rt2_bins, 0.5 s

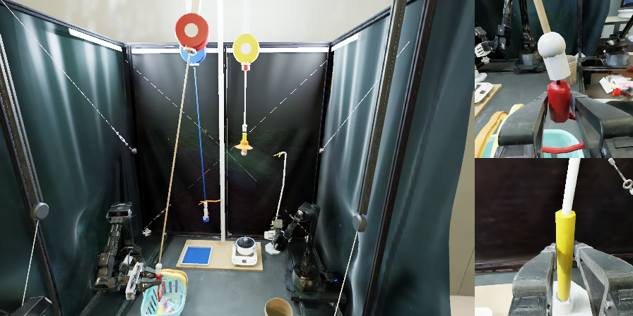R 307 -335 172, 100 0 -8, 0 -100 -2, 18. L -258 195 281, 18 -98 -1, -98 -18 -4, 20. Camera -999 -168 1026, 96 6 -28, 6 -100 1

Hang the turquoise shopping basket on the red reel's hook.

0 133 127 119 128 128 128 255 128 128 128 128 128 128 255
